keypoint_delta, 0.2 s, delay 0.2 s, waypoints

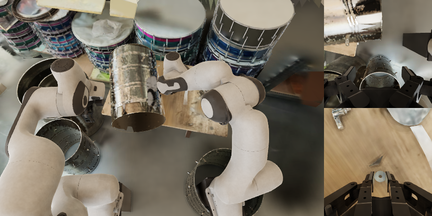R 62 1076 690, 1 100 2, 74 1 -67, 21. L -299 807 408, 0 100 2, 5 2 -100, 85. Camera 1123, 1 88 47, 100 -1 0

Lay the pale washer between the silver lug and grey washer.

R503481495512499481483499509
